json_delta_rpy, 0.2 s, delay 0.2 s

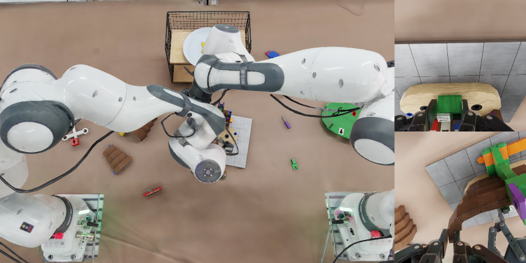R 341 68 132, -40 28 -87, -57 -82 -1, 11. L 273 -14 48, 50 -10 -86, 21 98 1, 35. Camera -41 28 1065, 32 2 -95, -1 -100 -3

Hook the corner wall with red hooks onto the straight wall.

{"right": {"position": {"x": -0.8, "y": -0.6, "z": -1.5}, "rotation": {"roll": -0.4, "pitch": -0.1, "yaw": -0.1}, "grip": 0.39}, "left": {"grip": 0.00}}
